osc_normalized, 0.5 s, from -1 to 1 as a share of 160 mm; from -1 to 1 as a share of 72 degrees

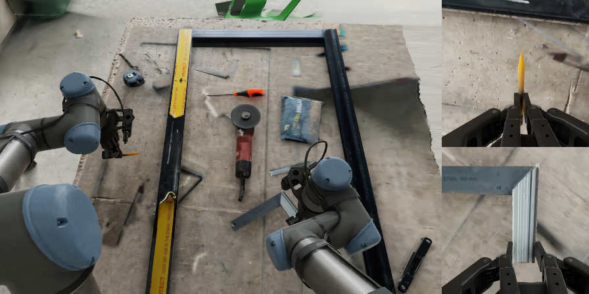R 450 -242 62, 3 2 -100, 59 -81 1, 32. L 626 321 85, -1 -8 -100, -99 -14 2, 7. Camera 75 -35 1014, 54 4 -84, 6 -100 0

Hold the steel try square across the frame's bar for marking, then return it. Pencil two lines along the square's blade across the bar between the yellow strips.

[0.048, 0.752, 0.269, -0.002, 0.002, -0.166, 1.00, -0.017, -0.131, 0.070, -0.175, 0.166, 0.665, 0.99]
